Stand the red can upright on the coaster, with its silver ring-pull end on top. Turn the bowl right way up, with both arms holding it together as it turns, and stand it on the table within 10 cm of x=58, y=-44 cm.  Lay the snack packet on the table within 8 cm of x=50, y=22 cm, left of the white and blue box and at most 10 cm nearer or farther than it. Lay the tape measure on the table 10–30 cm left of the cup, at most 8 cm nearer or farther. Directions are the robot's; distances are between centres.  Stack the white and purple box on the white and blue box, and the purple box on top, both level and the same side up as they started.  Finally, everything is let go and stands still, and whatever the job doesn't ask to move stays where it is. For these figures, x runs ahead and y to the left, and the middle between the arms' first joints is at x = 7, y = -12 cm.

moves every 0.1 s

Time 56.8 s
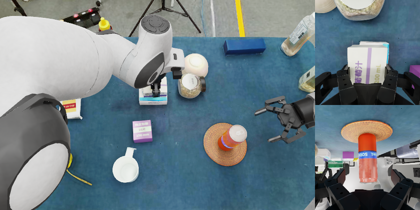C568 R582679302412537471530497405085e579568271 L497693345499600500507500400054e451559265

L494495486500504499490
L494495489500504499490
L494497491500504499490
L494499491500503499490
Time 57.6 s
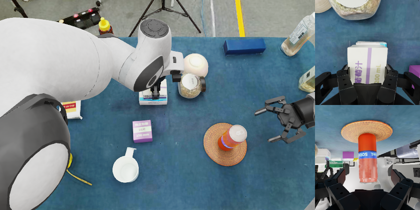C568 R582679302412537471530497405085e579568271 L497695344500600500505500400054e451559265

L494497492
L494497492
L494497492
L495498493
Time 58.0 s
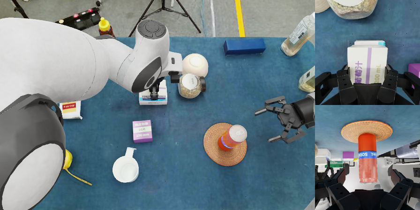C568 R582679302412537471530497405085e579568271 L496695343500600500503500400054e450558264

L497498495
L500498498
L502498500
L503498502
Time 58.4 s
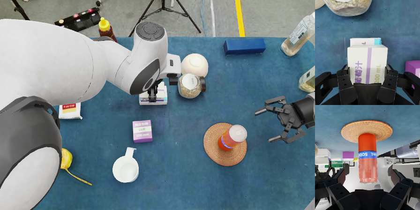C568 R582679302412537471530497405085e579568271 L495695341500600500503500400054e449558263

L503498503
L503498503
L503498503
L502498503
L502498503
L502498503
L502499503
L502500502
hold
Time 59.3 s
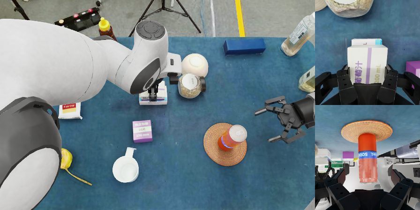C568 R582679302412537471530497405085e579568271 L495694341500600500503500400054e449558263

hold
hold
hold
L501501500500500500530
L501501500500500500530
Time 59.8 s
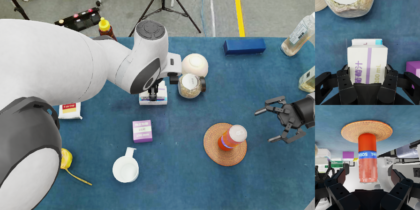C568 R582679302412537471530497405085e579568271 L495694342500600500503500400054e449558263

L501501500499500500530
L501501500500500500523
L500491499499500500510
L500481498
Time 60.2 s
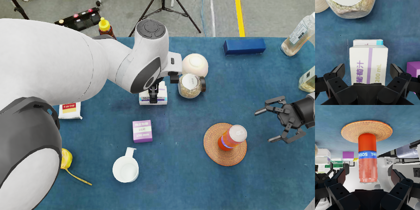C568 R582679302412537471530497405085e579568271 L496693342500600501503501400085e449557262

L498463491
L496447484499499500500
L492449470500498500500
L487457458
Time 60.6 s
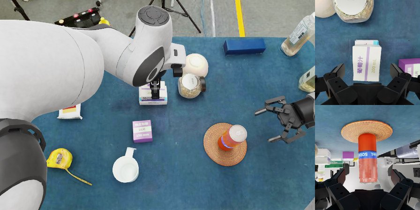C568 R582679302412537471530497405085e579568271 L497683341500600500505500400085e448553257

L483470448500498500500
L480490442499497500500
L478504441499497500500
L479514442500497500500
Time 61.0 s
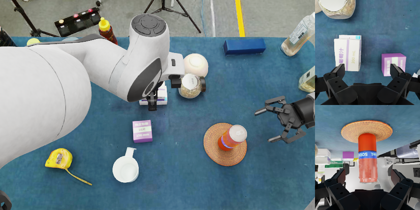C568 R582679302412537471530497405085e579568271 L494676326500600499507499400085e446547243

L484513458
L486516463501497499500
L488516467501496499500
L490516469501496499500
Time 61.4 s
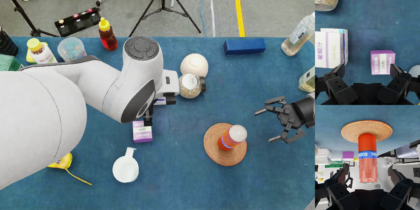C568 R582679302412537471530497405085e579568271 L491681317500600499508499400085e446545238

L491515471501496500500
L493512474501497500500
L494509478502497499500
L494507481502497499500
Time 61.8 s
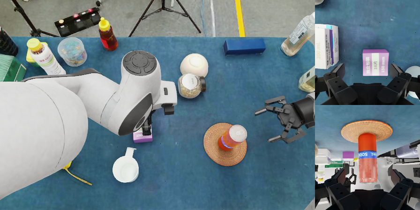C568 R582679302412537471530497405085e579568271 L490685311499600499510499400085e446545237

L494506483502497499500
L494505484502497500500
L495505485501497500500
L495505485
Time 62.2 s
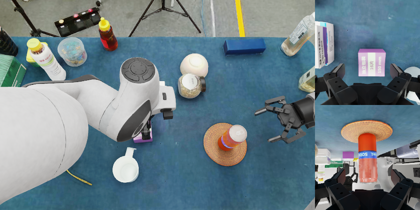C568 R582679302412537471530497405085e579568271 L489687309499600499511499401085e446545237

L495504487
L495503489
L496502491
L496500492
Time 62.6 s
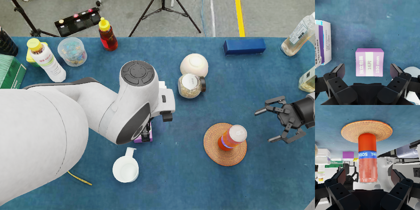C568 R582679302412537471530497405085e579568271 L489688308499600498512498401085e446545237

L497500492
L497500493
L497500493
L497499495
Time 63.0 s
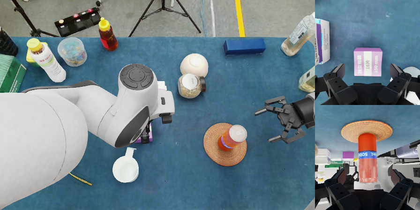C568 R582679302412537471530497405085e579568271 L488689306499600499512499401085e446545236

L498498497
L500498499
hold
hold
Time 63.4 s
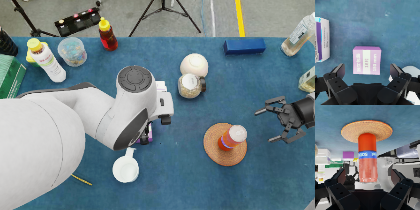C568 R582679302412537471530497405085e579568271 L488688306500600500513500401085e446544234

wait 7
L501510501500501500500
L501519501500502500500
L501529501
L500534501
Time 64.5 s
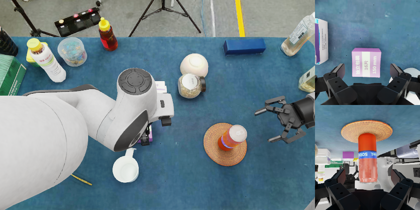C568 R582679302412537471530497405085e579568271 L489691305500600500513500401085e446545237

L499535502500503500500
L497531504
L497524505
L497519505
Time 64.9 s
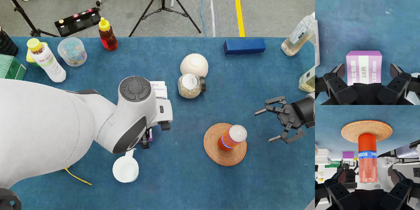C568 R582679302412537471530497405085e579568271 L489698304501600499511499401085e447548244

L498515506
L499513506
L500513506
L500514506
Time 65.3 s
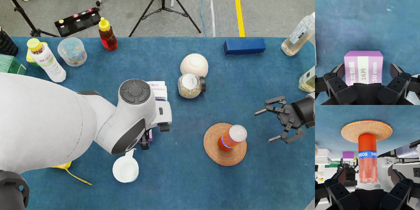C568 R582679302412537471530497405085e579568271 L488701304501600500511499401085e448549248

L500514507
L500512507
L500509507
L501507508
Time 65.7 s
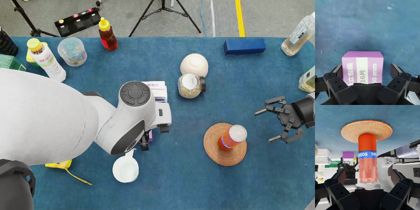C568 R582679302412537471530497405085e579568271 L488703304501600499511499401085e448550249

L501505508
L501505508501501501460
L500504507501501501460
L500504506500501501460
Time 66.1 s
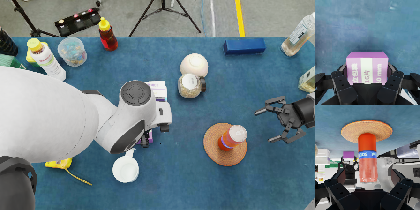C568 R582679302412537471530497405085e579568271 L488703305501600500511500401067e449550250

L501504504500501501460
L500505502500501501460
L499506501499501501460
L499506501499501500460
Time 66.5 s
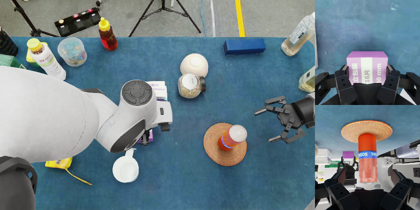C568 R582679302412537471530497405085e579568271 L488703306500600501511501401060e449550250

L499506501
L499505500
L499506500
L499506500
L499506500
L499506500
L499506500
L499506500
L499496500
L499486499
L500468501
L500449502
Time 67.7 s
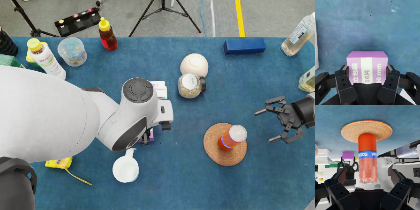C568 R582679302412537471530497405085e579568271 L489701306500600499511499401059e448549248

L500431511
L500420519501503501490
L502421530502504500490
L506429538501504500490
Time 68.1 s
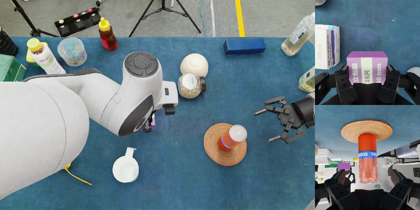C568 R582679302412537471530497405085e579568271 L491682314499600501510501400059e446545238

L509449542500504499490
L510467543499504498490
L510481541498505498490
L510498542497505499490
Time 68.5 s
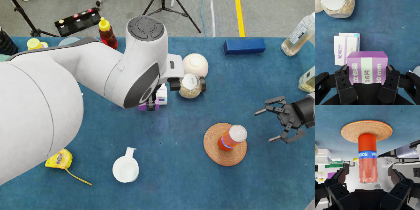C568 R582679302412537471530497405085e579568271 L494671327500600502508502400059e446546238

L510509540497505500490
L509514538498505500490
L507512530498504500490
L505511523498504500490
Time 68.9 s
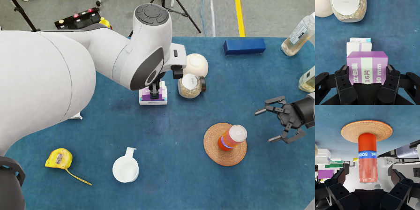C568 R582679302412537471530497405085e579568271 L496676337500600500506500400059e447550250

L503508517499504500490
L502506512500503500490
L501503510500503500490
L501501509501503500490
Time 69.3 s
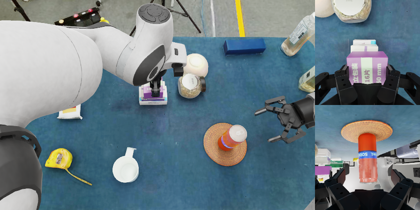C568 R582679302412537471530497405085e579568271 L497681340500600499506499400059e448552255

L501498507501503500490
L501498505501503499490
L501499504
L501501503
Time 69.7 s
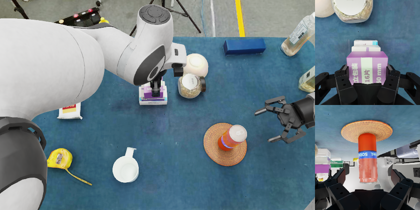C568 R582679302412537471530497405085e579568271 L497683341500600499505499400059e448554257

L500500503
L500499503
L500498503
L500497503
L500497503
L500497502
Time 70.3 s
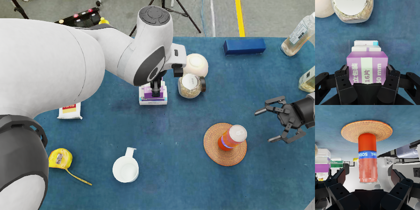C568 R582679302412537471530497405085e579568271 L497683341500600499505499400059e448554258

L500497502
L500497502
L499497501
L499498500
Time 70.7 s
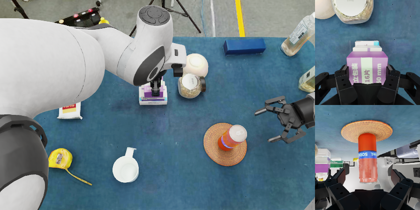C568 R582679302412537471530497405085e579568271 L497683342500600500503500400059e448554258

L499498500
L500498499
L500498499
L500498499
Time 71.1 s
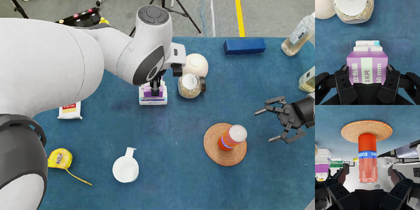C568 R582679302412537471530497405085e579568271 L497683342500600500503500400059e448554258

L500498498
L500499498
L500499498
L500499498
R496501510501502499500 L500498499500499501525
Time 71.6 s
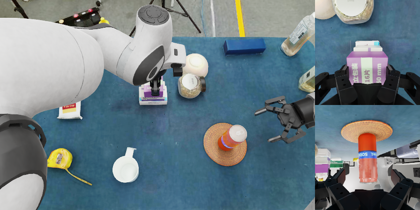C568 R582679302412537471530497405085e579568271 L497683342501600500503500400059e448554258

R492503520501504498500 L500498499500499501525
R486505533501507497500 L499498499500499501525
R481508543501509495500 L499498499500499501519
R481510543501509494500 L499498499500499501506
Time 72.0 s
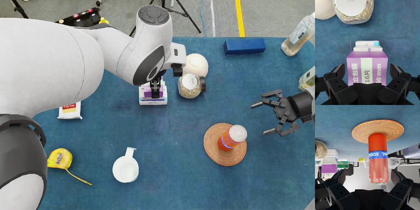C568 R579680310411538476525497403085e578568271 L497683342500600500502500400084e448554258

R480511545501509494500 L499491499
R479511546501509494500 L500484499
R479511548501510494500 L500478499
R485510535500508495500 L501481499
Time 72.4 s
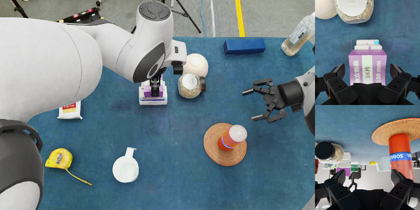C568 R573682323411542484517497401085e576568272 L497679342499600500502500400084e448553256

R485510536500508495500 L505476503500500496500
R485511539500509494500 L508472507499500493500
R483512545501510494500 L512467510498501490500
R486511535500508495500 L509474508498501491500
